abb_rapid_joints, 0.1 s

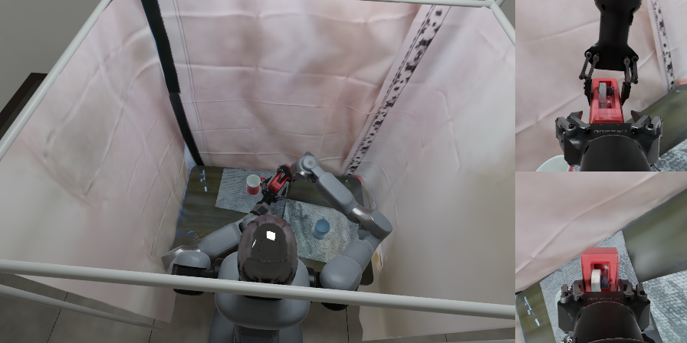R joints -6 57 -34 90 147 -14 71, 595 -69 169, 35 29 -89, -40 -81 -42, 64. L joints 53 -64 23 -102 -14 19 -27, 560 -52 169, 90 -40 -16, -43 -84 -33, 91. Camera -187 18 1431, 53 3 -85, 8 -100 2
T_ROB_R: MoveAbsJ [-6.0,56.6,-33.6,89.6,147.1,-13.9,71.4], vmax, fine, tool0;
T_ROB_R: g_MoveTo 64.3;
T_ROB_L: MoveAbsJ [53.3,-64.2,22.8,-102.2,-14.5,18.9,-27.3], vmax, fine, tool0;
T_ROB_L: g_MoveTo 90.5;

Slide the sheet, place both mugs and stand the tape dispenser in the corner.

T_ROB_R: g_MoveTo 22.6;
T_ROB_L: MoveAbsJ [52.8,-64.7,22.9,-101.0,-14.6,18.6,-27.0], vmax, fine, tool0;
T_ROB_L: g_MoveTo 90.0;
